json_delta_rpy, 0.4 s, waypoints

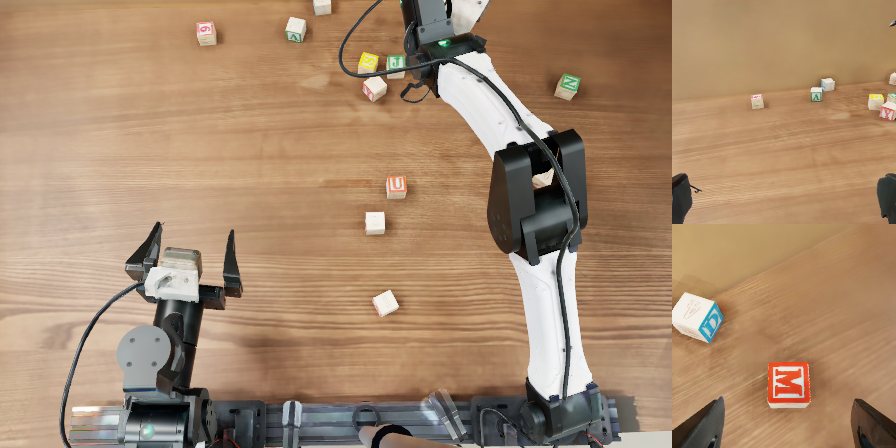R 616 -169 80, 64 -42 -64, -54 -84 0, 61. L 243 232 181, 99 -11 -8, -12 -99 -7, 94. Camera 21 46 902, 31 0 -95, -2 -100 0

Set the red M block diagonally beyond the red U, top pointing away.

{"right": {"position": {"x": 24.4, "y": -18.0, "z": -60.2}, "rotation": {"roll": 0.0, "pitch": 0.5, "yaw": 0.6}, "grip": 0.66}, "left": {"position": {"x": 0.0, "y": 0.0, "z": 0.1}, "rotation": {"roll": 0.0, "pitch": -0.1, "yaw": 0.0}}}
